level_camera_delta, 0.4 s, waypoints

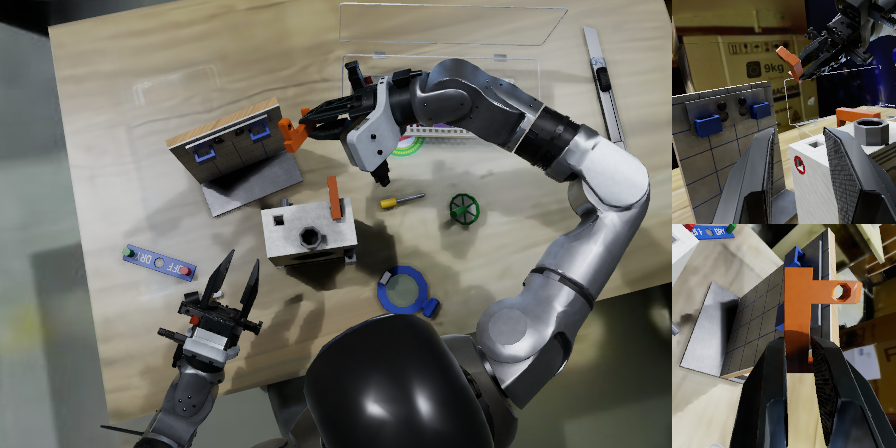R -29 735 240, -90 43 -7, -37 -68 63, 12. L -109 766 82, 37 -27 89, 93 13 -35, 26. Camera 931, 0 99 17, 100 0 0

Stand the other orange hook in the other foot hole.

R463469455523488542488 L504477507515486495499
